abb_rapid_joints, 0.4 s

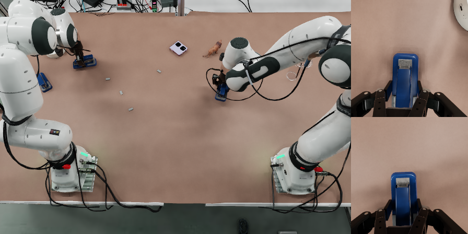R joints 24 12 14 -141 -7 154 61, 374 -218 65, 2 0 -100, -27 -96 -1, 55. L joints -8 30 12 -118 -8 146 -96, 574 580 24, -3 1 -100, 96 26 -3, 54. Camera -286 19 1137, 42 1 -91, 1 -100 -1
T_ROB_R: MoveAbsJ [24.0,11.9,14.4,-140.8,-7.4,154.0,60.8], vmax, fine, tool0;
T_ROB_R: g_MoveTo 54.7;
T_ROB_L: MoveAbsJ [-8.0,30.0,11.6,-118.4,-7.8,146.2,-96.1], vmax, fine, tool0;
T_ROB_L: g_MoveTo 54.4;

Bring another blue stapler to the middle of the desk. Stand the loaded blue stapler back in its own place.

T_ROB_R: MoveAbsJ [28.3,19.6,14.7,-129.2,-8.8,148.6,65.9], vmax, fine, tool0;
T_ROB_R: g_MoveTo 14.3;
T_ROB_L: MoveAbsJ [-6.7,31.4,10.5,-116.7,-9.6,147.7,-94.5], vmax, fine, tool0;
T_ROB_L: g_MoveTo 13.6;
